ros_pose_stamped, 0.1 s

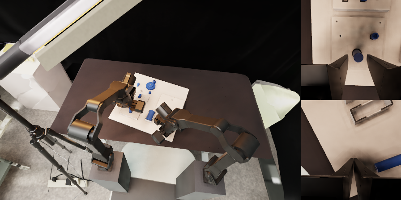R 199 -22 20, 16 18 -97, 75 -66 0, 1. L 299 185 67, 23 -6 -97, -22 -98 0, 29. Camera -165 42 848, 56 3 -83, 11 -99 3
right_pose: {position: {x: 0.1988, y: -0.0215, z: 0.0198}, orientation: {x: -0.903, y: -0.412, z: -0.114, w: 0.050}}
right_gripper: {position: 0.0011}
left_pose: {position: {x: 0.2989, y: 0.1850, z: 0.0670}, orientation: {x: 0.987, y: -0.109, z: 0.120, w: 0.015}}
left_gripper: {position: 0.0292}

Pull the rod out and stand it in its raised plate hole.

right_pose: {position: {x: 0.1979, y: -0.0228, z: 0.0161}, orientation: {x: -0.904, y: -0.411, z: -0.108, w: 0.050}}
right_gripper: {position: 0.0017}
left_pose: {position: {x: 0.2988, y: 0.1848, z: 0.0532}, orientation: {x: 0.987, y: -0.109, z: 0.120, w: 0.015}}
left_gripper: {position: 0.0288}
